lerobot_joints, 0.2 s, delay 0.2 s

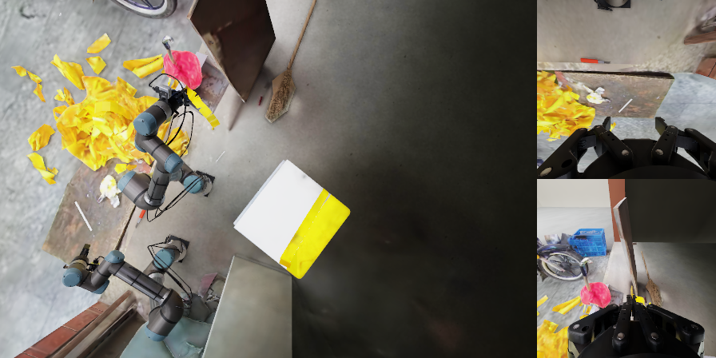R joints -22 -111 65 -88 -75 -196, 51 -670 932, -1 -72 -69, -100 0 1, 4. L joints 72 -126 113 -103 -81 -17, 375 314 612, 46 2 -89, -2 100 1, 87. Camera -464 -387 2109, 1 -4 -100, -94 -35 0
{"right_j1.pos": -22.2, "right_j2.pos": -110.9, "right_j3.pos": 65.0, "right_j4.pos": -88.2, "right_j5.pos": -74.5, "right_j6.pos": -195.8, "right_grip.pos": 4, "left_j1.pos": 72.0, "left_j2.pos": -125.9, "left_j3.pos": 113.2, "left_j4.pos": -102.9, "left_j5.pos": -80.8, "left_j6.pos": -16.7, "left_grip.pos": 100}

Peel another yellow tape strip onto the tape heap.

{"right_j1.pos": 8.0, "right_j2.pos": -110.6, "right_j3.pos": 74.3, "right_j4.pos": -97.2, "right_j5.pos": -83.3, "right_j6.pos": -186.8, "right_grip.pos": 0, "left_j1.pos": 72.0, "left_j2.pos": -125.9, "left_j3.pos": 113.2, "left_j4.pos": -102.9, "left_j5.pos": -80.8, "left_j6.pos": -16.7, "left_grip.pos": 100}
